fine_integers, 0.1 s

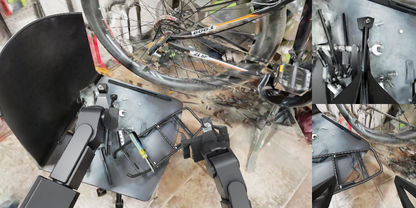R 494 -155 114, 83 15 -53, 23 -97 10, 97. L 590 128 66, 48 -16 -86, -16 -98 10, 9. Camera 156 42 826, 53 -9 -84, -8 -100 5
49406,-15469,11394,-26968,-3890,-15060,9689,58993,12793,6609,29019,-2011,7617,933

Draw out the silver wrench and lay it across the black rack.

51516,-12136,11462,-27118,-5164,-14047,9283,59088,14568,10913,28777,-2531,8158,0
